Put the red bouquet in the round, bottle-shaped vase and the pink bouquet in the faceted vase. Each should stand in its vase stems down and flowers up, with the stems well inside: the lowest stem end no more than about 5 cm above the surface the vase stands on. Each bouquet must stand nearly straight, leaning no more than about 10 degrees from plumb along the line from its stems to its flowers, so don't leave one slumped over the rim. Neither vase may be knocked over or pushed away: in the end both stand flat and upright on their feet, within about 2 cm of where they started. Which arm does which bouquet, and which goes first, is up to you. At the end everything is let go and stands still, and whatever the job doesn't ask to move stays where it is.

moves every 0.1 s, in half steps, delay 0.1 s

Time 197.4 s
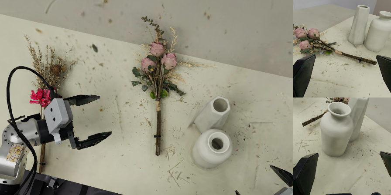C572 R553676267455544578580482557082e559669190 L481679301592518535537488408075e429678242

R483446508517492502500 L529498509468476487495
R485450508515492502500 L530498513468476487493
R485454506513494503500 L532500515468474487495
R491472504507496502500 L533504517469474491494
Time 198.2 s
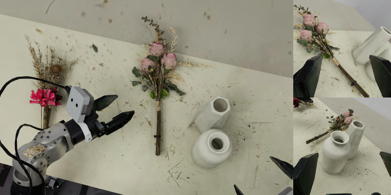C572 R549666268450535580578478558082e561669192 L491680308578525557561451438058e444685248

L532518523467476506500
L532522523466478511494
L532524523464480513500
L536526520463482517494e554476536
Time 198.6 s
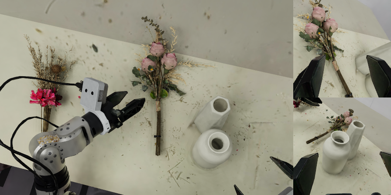C572 R549666268450535579578478559082e561669192 L497682313567540562571442460051e457684254

L533530517464484521495e539472532
L537528509466490521493
L538524505468492520495
L527516502479498515500
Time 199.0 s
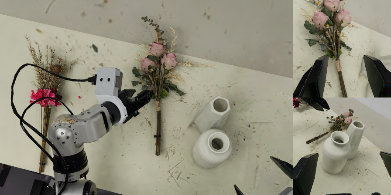C572 R549666268450535579578478559082e561669192 L501688317554561558581445481043e464680259

L519514502481498515495e507480519
L518512500483498515500e500480518
L524510498483500515500
L526506496488502509500
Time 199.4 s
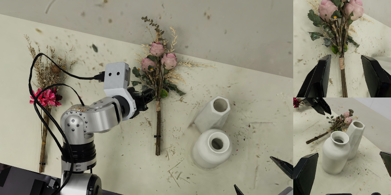C572 R549666269450535579578477559082e561669192 L502692317547572551586450491038e467677262

L520506499490504511500
L518506500490504511500
L516508500489502513500
L513508501491500513500
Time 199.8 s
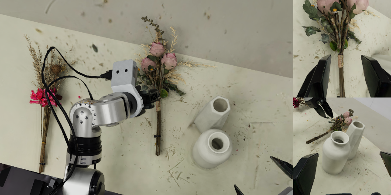C572 R549666269450535579578477559082e561669192 L503694317543578545588454496038e468674264

L511502501496502509500
L510496500501504506500
L510490500503504503500
L511488501505504503500
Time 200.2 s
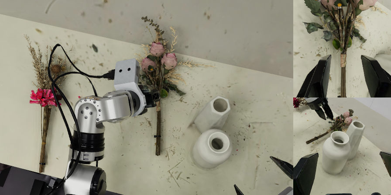C572 R549666269450535579578477559082e561669192 L503696317540581542590456499038e469673265

L511488501505504503500
L513488501507504502500
L508490500
L504492501
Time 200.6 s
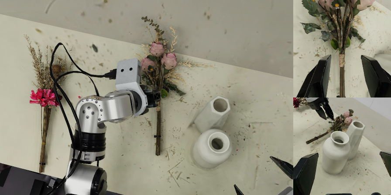C572 R549666269450535579578477559082e561669192 L504695317540581542590457497038e469673265

L502496501
Le493498504
hold
hold
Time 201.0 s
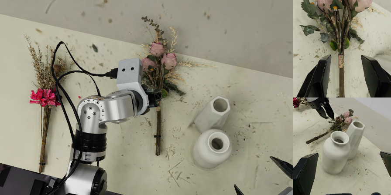C572 R549666269450535579578477559082e561669192 L505694317539581544591458496038e469672265

L501502498
hold
hold
L498504499
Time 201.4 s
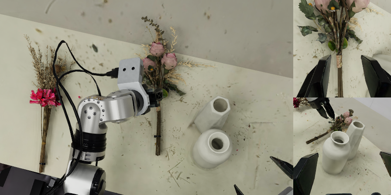C572 R549666269450535579578477559082e561669192 L505694317540580544590457496038e469672265

hold
hold
hold
hold
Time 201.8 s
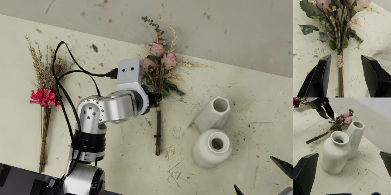C572 R549666269450535579578477559082e561669192 L505695317540581543590457496038e469672265

L503510503491498504500
L504522507484496510500
L509536512480494511500
L507542513482494511500
L507540511486496510500
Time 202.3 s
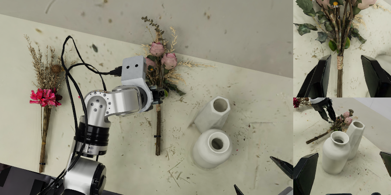C572 R549666269450535579578477559082e561669192 L507699318536586536592461502038e470668268

L506534509490496509500
L504522507493498506500
L502516508
L502512508
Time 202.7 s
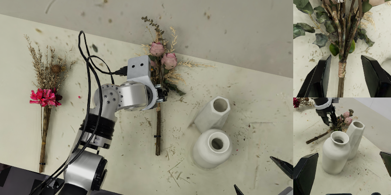C572 R549666269450535579578477559082e561669192 L508704319533589531593464506038e471663270

L502514508
L502512510
L503512512
L502510510
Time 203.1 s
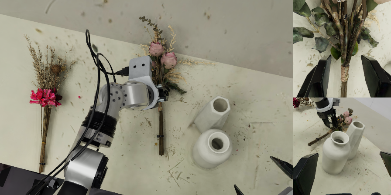C572 R549666269450535579578477559082e561669192 L509706320534589531593463506038e472660271

L497508505501500504494
L497504503503500503494
L499496504
L501492506
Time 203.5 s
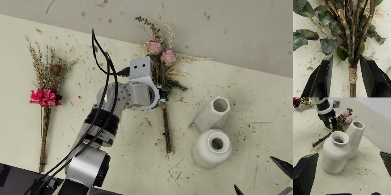C572 R549666269450535579578477559082e561669192 L508708321532589532593465506032e472658271

L504494501
L504496499
L502494501500500500468
L502496501500500500468
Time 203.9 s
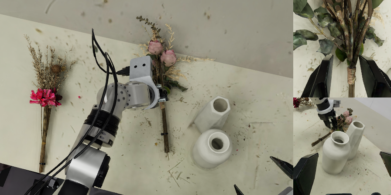C572 R549666269450535579578477559082e561669192 L508708321532589532593465505026e472658271

L500500500500500500475
L499500502500500500476
L499500502500500500476
L496502501500500502476e500500500
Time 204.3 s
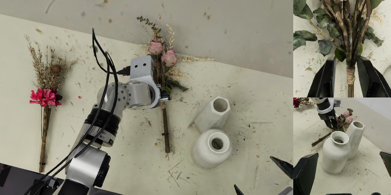C572 R549666269450535579578477559082e561669192 L509707321533589531593464505024e473658271

L497500503
hold
hold
hold
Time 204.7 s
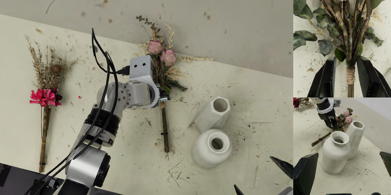C572 R549666269450535579578477559082e561669192 L508708321532589532593465505024e473658271

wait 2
L502498500500500500514
L502498500500500500507
L500498500500500500505
hold
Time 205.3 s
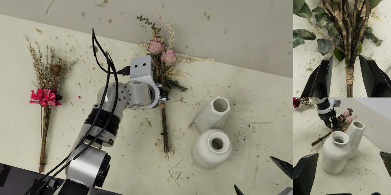C572 R549666269450535579578477559082e561669192 L509708321532589532593465506031e473658271

hold
hold
hold
L497494497500498502500
L492486494501494506500
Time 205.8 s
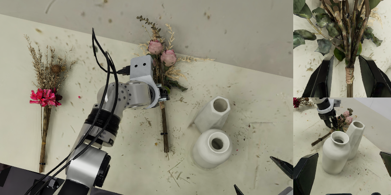C572 R549666269450535579578477559082e561669192 L508707321530590533594467506031e473659271

L503484495502490508500
L515484501502486510500
L509494502502488508500
L500500502501492504500
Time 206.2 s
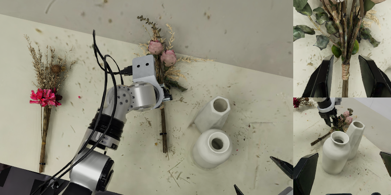C572 R549666269450535579578477559082e561669192 L509705321524590535595470510031e474661270

hold
L500504498
L500506498
L500506498
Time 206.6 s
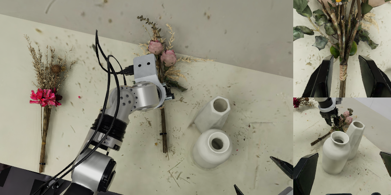C572 R549666269450535579578477559082e561669192 L509704321522590537595472512031e475661269

L500506498
L500504498
hold
hold
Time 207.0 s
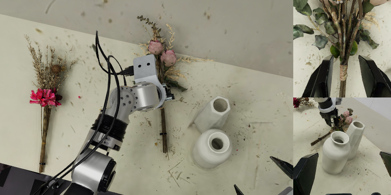C572 R549666269450535579578477559082e561669192 L509705321522590536595472512031e475661269

hold
hold
L500504502500500500493
L501510506500500500493
L501510504
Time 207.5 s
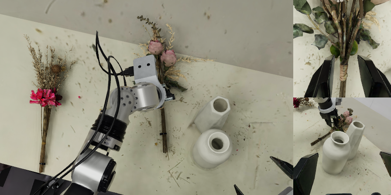C572 R549666269450535579578477559082e561669192 L510706321523590536595471512025e475661269

L497508505
L499506506
L499504504
L497504503
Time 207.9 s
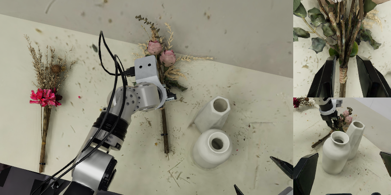C572 R549666269450535579578477559082e561669192 L510707321523590536595471512025e475659270

hold
hold
hold
L498500500500500502475
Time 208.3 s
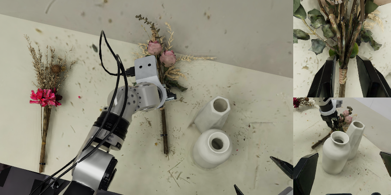C572 R549666269450535579578477559082e561669192 L510707322523590536595471512025e476658270

L498500500500500502475
L499498502500500500487
L500498502500500500488
L500498500500500500488
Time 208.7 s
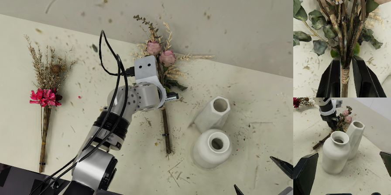C572 R549666269450535579578477559082e561669192 L510707322522591536595472512013e476658270

hold
hold
hold
hold
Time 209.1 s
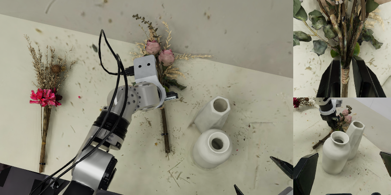C572 R549666269450535579578477559082e561669192 L509707322521591536595473512013e475658270

hold
L504482501503506495490
L507464504506512492490
L511440510514520488490
L509426512519524487490
L517414512525528484490
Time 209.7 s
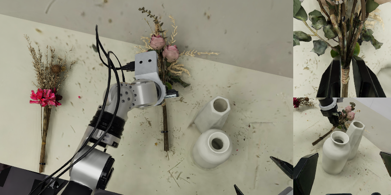C572 R549666269450535579578477559082e561669192 L511699323530587540594467500012e474659270

L523408511529530483490
L529404509530530480490
L535398508532528478490
L540396504531528476490
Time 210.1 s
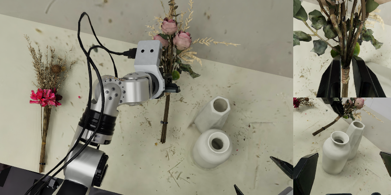C572 R549666269450535579578477559082e561669192 L515683325547575547588459478012e471658271

L542398502531526476490
L539400501533524475490
L539400499534522477490
L536402495535522477490
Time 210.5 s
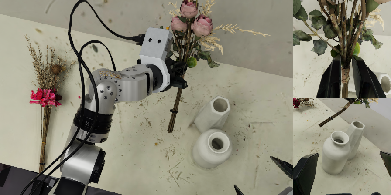C572 R549666269450535579578477559082e561669192 L522666325564558551577453457012e470655272

L535404493536520479490
L533410492538518478490
L533412490538518478490
L532418488539518476490
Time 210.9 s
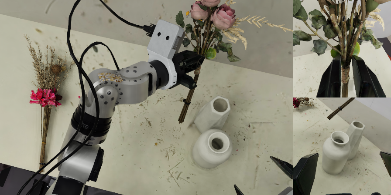C572 R549666269450535579578477559082e561669192 L529651323577538551563455437012e470653273

L530424486537518476490
L531430482537518476490
L526442481536518479490
L528452479537518476490
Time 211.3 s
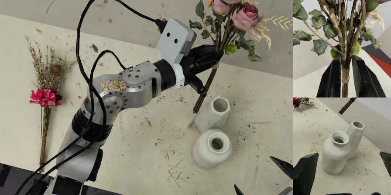C572 R549666269450535579578477559082e561669192 L536640318587516546549463421012e469654273

L526458479537518476490
L522468480534514479490
L518476483529512483490
L515482486523508484490
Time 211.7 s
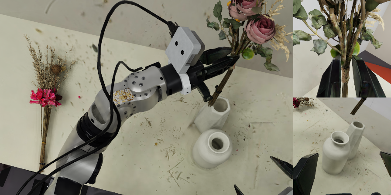C572 R549666269450535579578477559082e561669192 L541635314593498537535474410012e469657272

L508486492517506487490
L504490493514504490490
L503492495514504490490
L505496495514504490490
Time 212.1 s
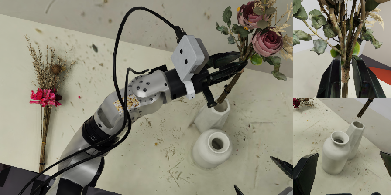C572 R549666269450535579578477559082e561669192 L543634311594490532530481406012e470659271

L504496493516504490490
L502498500510500491490
L497496505505498495490
L495494505
